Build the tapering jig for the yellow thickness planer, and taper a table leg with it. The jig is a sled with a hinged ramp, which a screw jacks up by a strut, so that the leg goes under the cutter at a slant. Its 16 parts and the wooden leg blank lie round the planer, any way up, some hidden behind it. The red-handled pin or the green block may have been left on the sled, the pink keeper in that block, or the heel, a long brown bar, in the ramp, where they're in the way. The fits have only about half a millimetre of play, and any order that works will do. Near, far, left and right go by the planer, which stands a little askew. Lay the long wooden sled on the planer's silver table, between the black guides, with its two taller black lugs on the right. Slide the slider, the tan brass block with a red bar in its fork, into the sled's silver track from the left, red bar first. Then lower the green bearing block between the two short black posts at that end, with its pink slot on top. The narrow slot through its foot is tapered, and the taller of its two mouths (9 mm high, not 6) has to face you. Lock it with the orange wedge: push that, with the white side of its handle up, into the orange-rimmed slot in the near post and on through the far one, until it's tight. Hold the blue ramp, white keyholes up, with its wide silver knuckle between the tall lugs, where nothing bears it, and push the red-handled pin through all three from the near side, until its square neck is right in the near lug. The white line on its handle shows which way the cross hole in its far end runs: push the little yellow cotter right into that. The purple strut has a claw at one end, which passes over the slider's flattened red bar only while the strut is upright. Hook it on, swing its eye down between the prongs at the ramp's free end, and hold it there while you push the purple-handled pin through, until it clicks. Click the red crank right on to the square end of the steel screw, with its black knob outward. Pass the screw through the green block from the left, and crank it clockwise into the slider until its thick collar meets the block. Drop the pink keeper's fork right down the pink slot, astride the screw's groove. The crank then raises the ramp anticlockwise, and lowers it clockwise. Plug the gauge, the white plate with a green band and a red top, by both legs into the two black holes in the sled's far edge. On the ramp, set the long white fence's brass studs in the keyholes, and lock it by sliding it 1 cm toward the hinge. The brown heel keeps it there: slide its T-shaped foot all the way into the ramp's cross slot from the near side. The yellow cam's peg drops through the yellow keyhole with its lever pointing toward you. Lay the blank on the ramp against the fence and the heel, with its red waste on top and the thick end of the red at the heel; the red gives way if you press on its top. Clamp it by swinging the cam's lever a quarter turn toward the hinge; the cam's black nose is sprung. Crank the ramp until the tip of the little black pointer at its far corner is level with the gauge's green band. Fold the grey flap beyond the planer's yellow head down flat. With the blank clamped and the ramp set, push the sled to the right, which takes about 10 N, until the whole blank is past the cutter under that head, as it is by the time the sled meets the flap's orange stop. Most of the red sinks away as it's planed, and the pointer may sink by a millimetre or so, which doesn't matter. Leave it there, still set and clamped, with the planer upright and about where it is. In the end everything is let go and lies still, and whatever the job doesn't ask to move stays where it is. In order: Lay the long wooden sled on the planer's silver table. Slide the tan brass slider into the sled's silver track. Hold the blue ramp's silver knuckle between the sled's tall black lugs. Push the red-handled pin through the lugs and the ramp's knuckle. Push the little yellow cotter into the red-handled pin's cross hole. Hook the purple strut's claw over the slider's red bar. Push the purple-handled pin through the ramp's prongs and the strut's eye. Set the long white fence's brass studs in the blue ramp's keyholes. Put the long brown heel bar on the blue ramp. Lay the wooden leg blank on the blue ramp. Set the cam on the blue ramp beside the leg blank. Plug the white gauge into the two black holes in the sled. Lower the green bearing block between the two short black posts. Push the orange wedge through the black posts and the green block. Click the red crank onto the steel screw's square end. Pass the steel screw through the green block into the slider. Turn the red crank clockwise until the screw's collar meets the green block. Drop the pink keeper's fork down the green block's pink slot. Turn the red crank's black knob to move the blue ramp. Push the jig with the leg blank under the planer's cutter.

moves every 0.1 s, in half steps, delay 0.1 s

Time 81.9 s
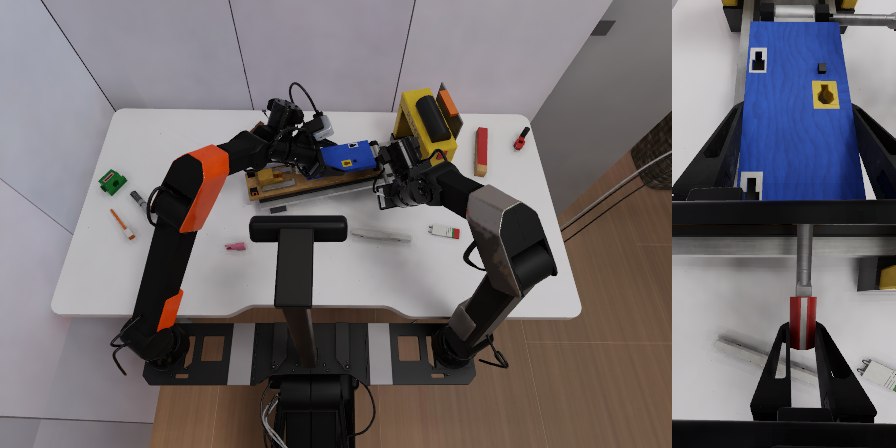C562 R538700376490588546597500523018 L511699400583553518524496403076

hold
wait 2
R501500504
R500500507
R499500508
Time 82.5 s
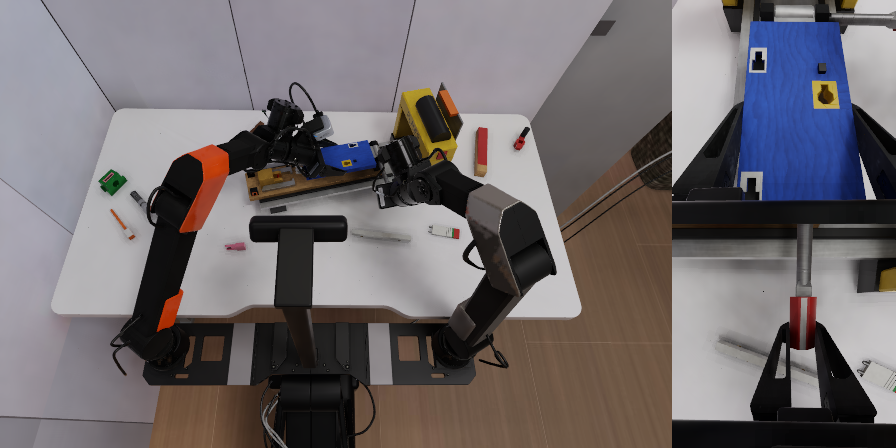C562 R538700377490588546597500523018 L511699400583553518524496403076

R497500509
R497502509
R499502508
R499502508
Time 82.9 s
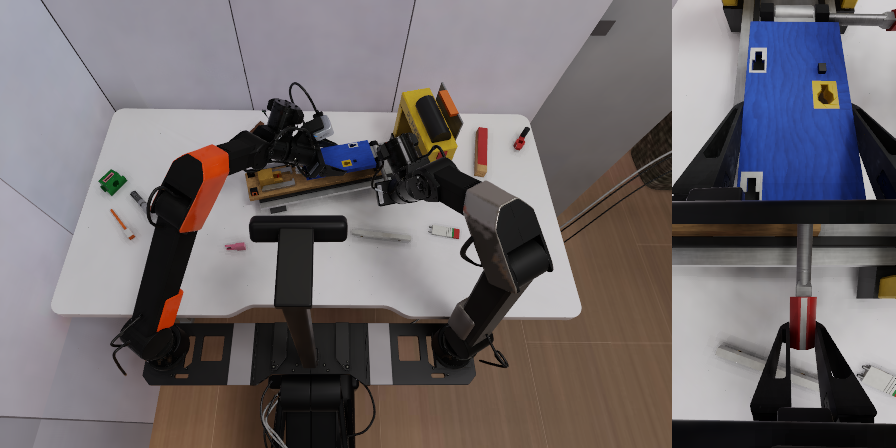C562 R538700378490588546597499522018 L511699400583553518524496403076

R497500509
R497498507
R498498504
hold
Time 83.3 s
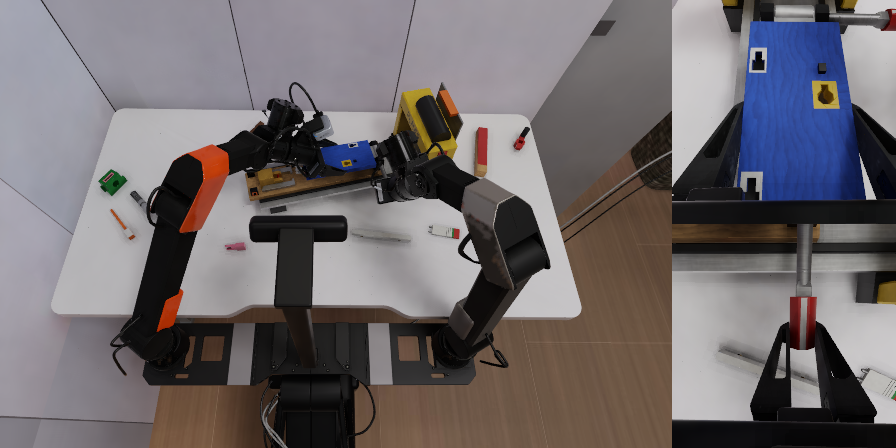C562 R538700379490588546597499522018 L511699400583553518524496403076

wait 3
R501500504
R499500508 L500498497
R498500511
R496500512
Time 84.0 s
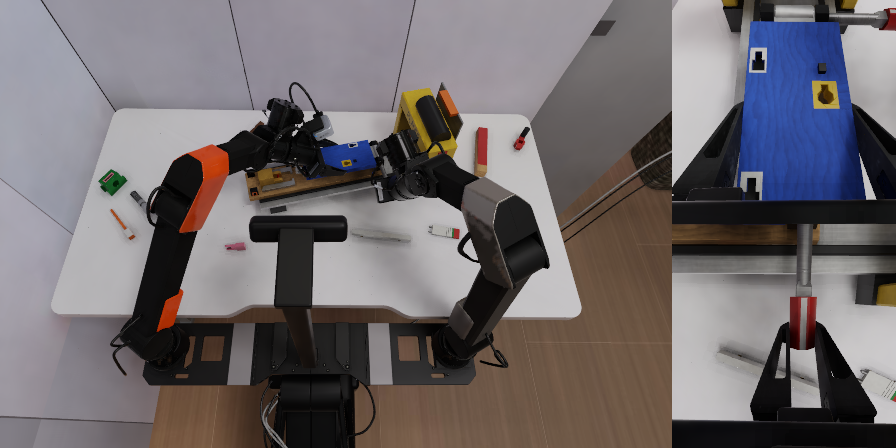C562 R538700380490589545597500523018 L511699400583553518524496403076

R496502512
R496502512
R496500512
R495500511
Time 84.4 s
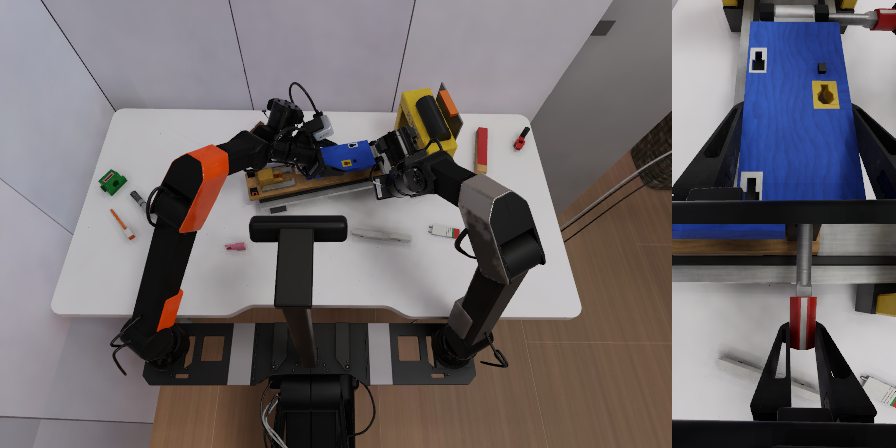C562 R537700382490588546597500523018 L511699400583553518524496403076

R497500509
R498500511
R497502507
R500502503
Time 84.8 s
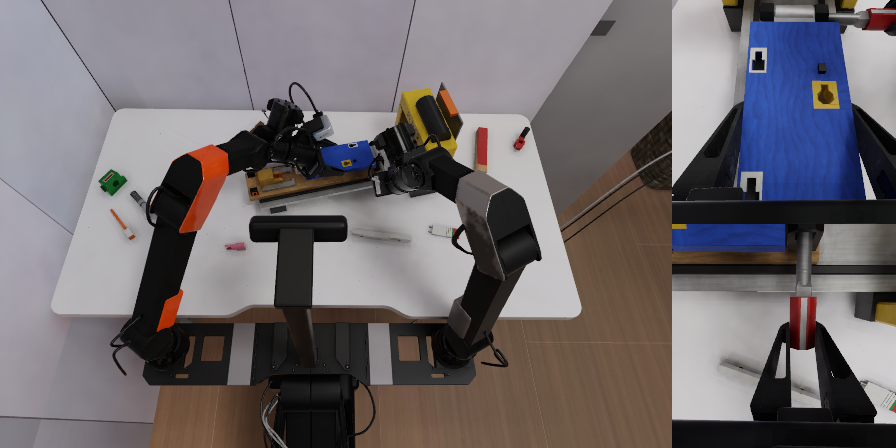C562 R537700384490588546597500523018 L511699400583553518524496403076

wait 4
R499500506
R498498511 L500500500
R498498514
R498498514
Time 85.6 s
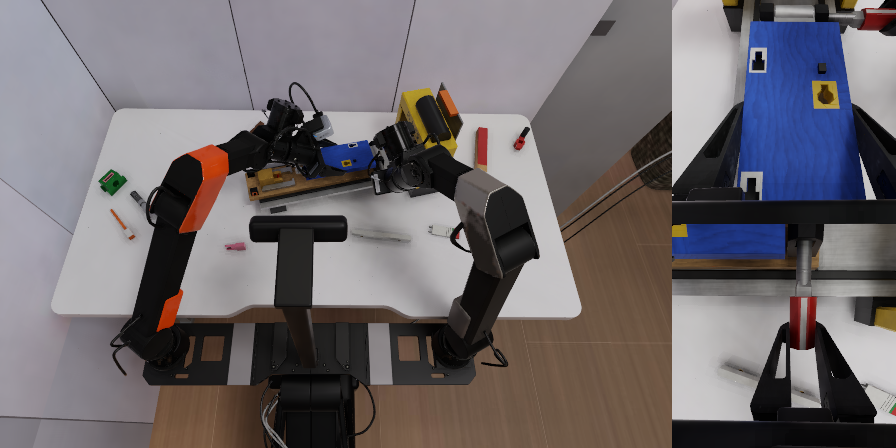C562 R536700385490588546597500523018 L511699400583553518524496403076

R496500512
R496500512
R496500512
R496500512
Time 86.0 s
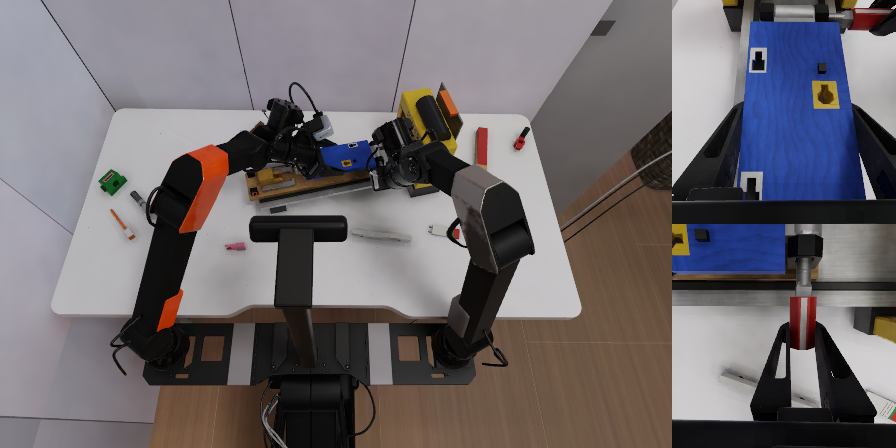C562 R536700388490588546597500522018 L511699400583553518524496403076

R497500507
hold
hold
hold
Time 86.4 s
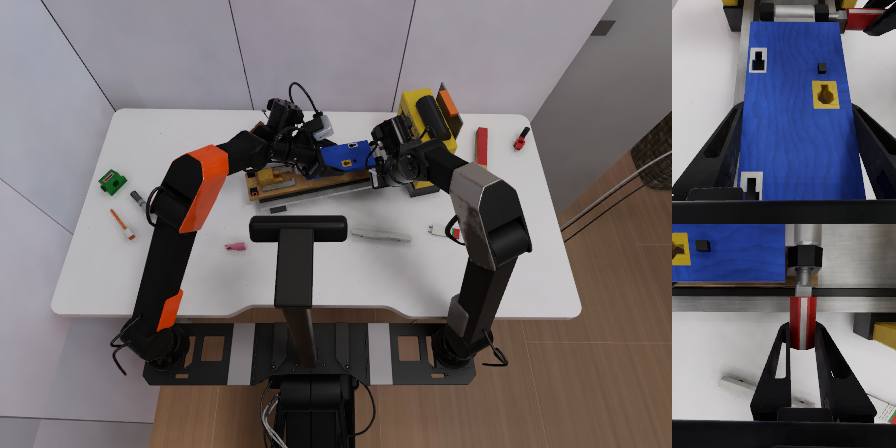C562 R535700388490588546597500522018 L511699400583553518524496403076

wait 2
L500500500500500500515
L500500500500500500515
L498502501500498500511
L493508505
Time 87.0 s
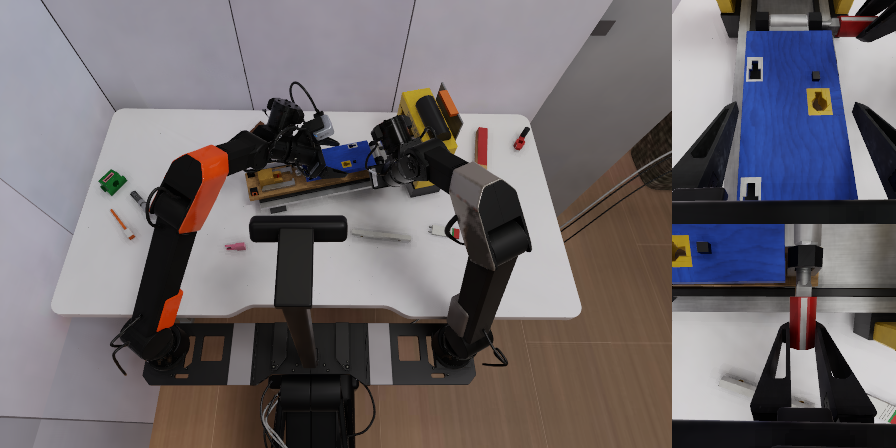C562 R535701388490588546597500522018 L512697400584551518523497403089

L493508505
L495508503
L497506502
L498506501
L498504501
hold
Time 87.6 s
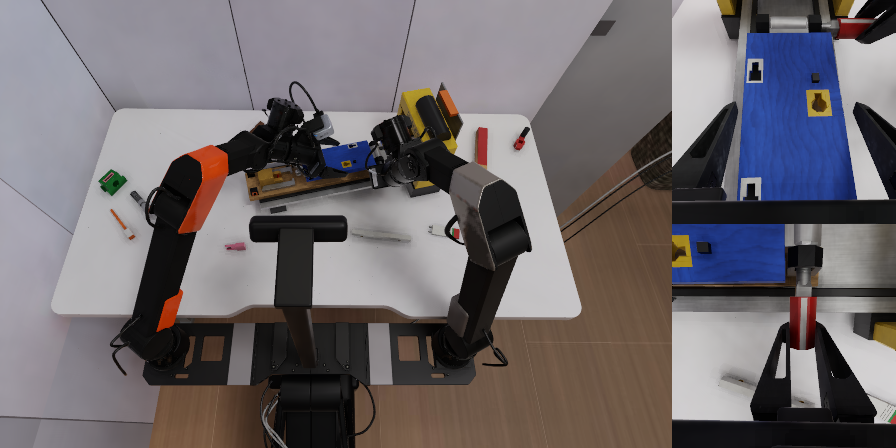C562 R535701388490588546597500522018 L511698400584552518523496403089

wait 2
R500498503
R501500504
R499500506
R497500507
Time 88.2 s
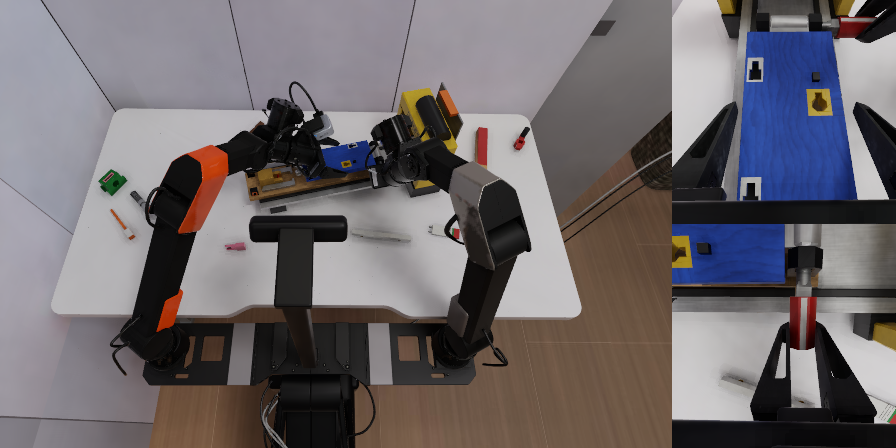C562 R535700389490589545597499523018 L511698400584552518523496403089

R497502507
R497502507
R499500506
R498498504
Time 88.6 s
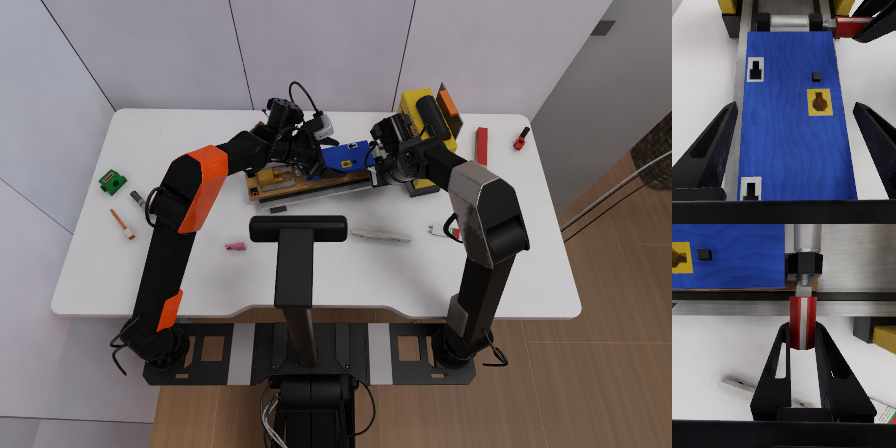C562 R535700390490588545597499522018 L511698400584552518523496403089

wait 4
R498500501
R496500498
R498498501501500504490
R503496505500500507490
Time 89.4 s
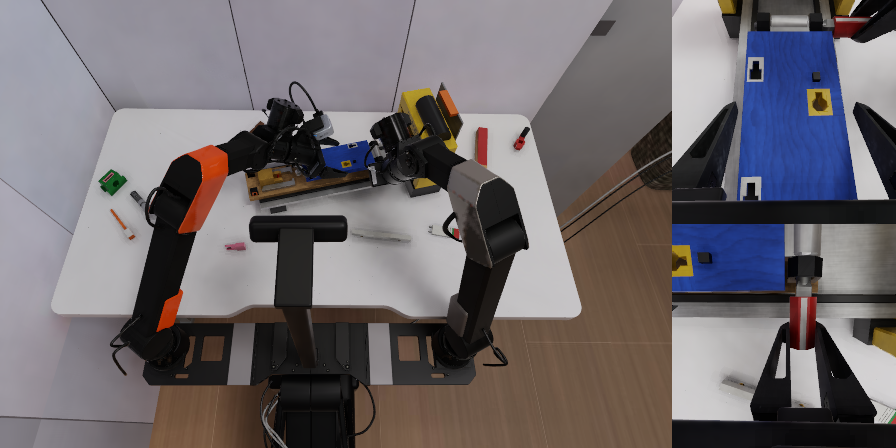C562 R535700390490589545597500522018 L511698400584552518523496403089

R502500503499500508490
R502502499
R499502498
R498502497500500497490
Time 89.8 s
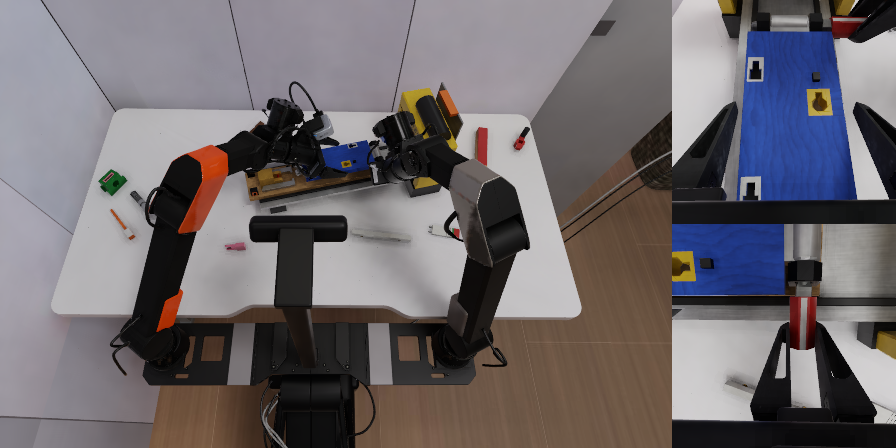C562 R535701391486588545597504522018 L511698400584552518523496403089

R498500497501500494490
R498500497501500492490
R498500497500500490490
R498498497500498490490
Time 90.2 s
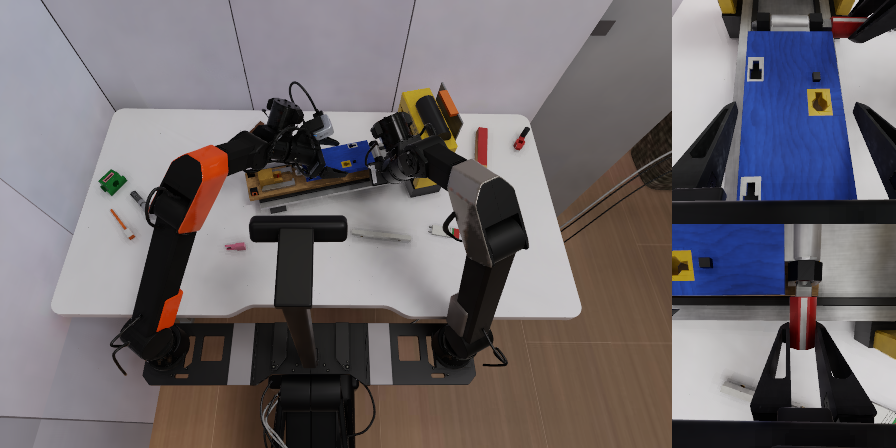C562 R535700390491588546597499522018 L511698400584552518523496403089

R500498497500498493490
hold
R502500499
R503502498501500502490
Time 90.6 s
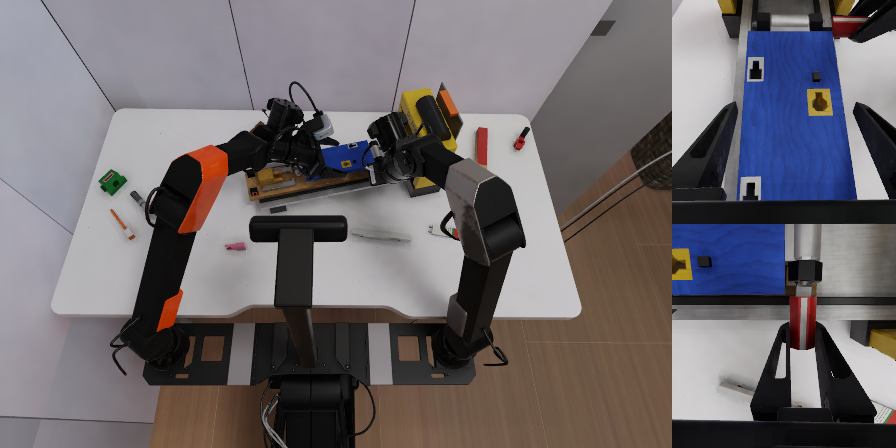C562 R535700390493589546597496523018 L511698400584552518523496403089

R503502498499500506490
R500502497499500508490
R498502497
R496500498
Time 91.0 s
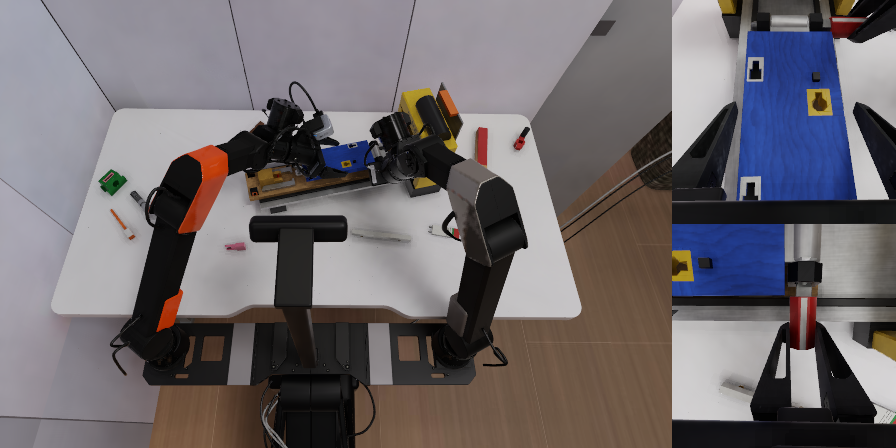C562 R535701391489588546597500523018 L511698400584552518523496403089

R499500498
R501498502499500498490
R501498504
R501498504
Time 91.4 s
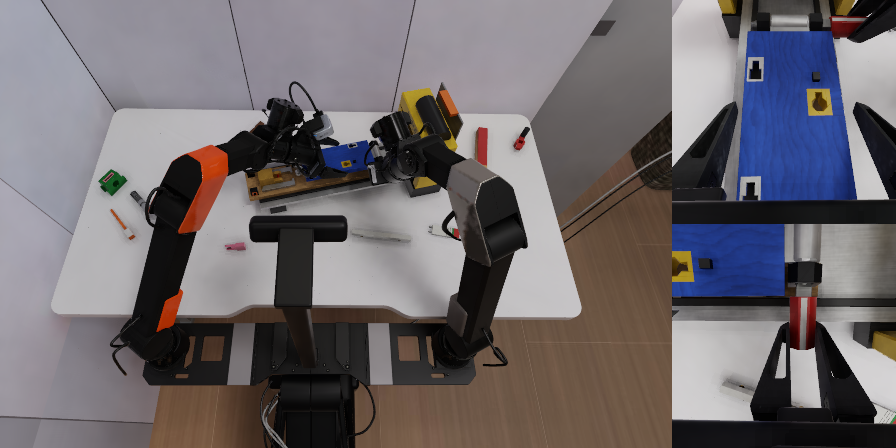C562 R535700391490589545597500523018 L511698400584552518523496403089

R501502504
R500504500
hold
hold
